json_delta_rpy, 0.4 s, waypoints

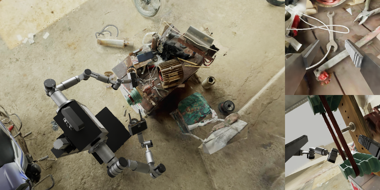R 339 -153 318, 44 79 43, 87 -26 -41, 92. L 636 67 67, 67 -28 -69, -52 -84 -16, 45. Camera 260 -331 1746, 16 17 -97, 73 -68 0

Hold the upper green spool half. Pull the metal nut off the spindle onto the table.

{"right": {"position": {"x": 14.2, "y": 11.2, "z": 80.7}, "rotation": {"roll": -27.1, "pitch": -48.3, "yaw": 9.1}}, "left": {"position": {"x": -0.1, "y": -0.1, "z": -0.2}}}
